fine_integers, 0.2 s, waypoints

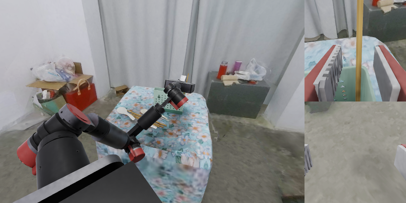R 601 -389 -164, 72 2 -69, 0 -100 -3, 70. L 706 567 193, 84 43 -32, 46 -89 0, 26. Base. Head 53 31. Camera 76 42 550, 51 69 -51, 81 -59 1
60121,-38891,-16414,-28682,170,-12219,7000,70566,56666,19278,-22879,-5587,-16390,2608,0,0,0,9176,5361

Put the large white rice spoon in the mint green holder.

60123,-38896,-16410,-28682,142,-12222,7000,70210,56502,19451,-22876,-5576,-16390,2987,-7,-5,-5,9164,5361
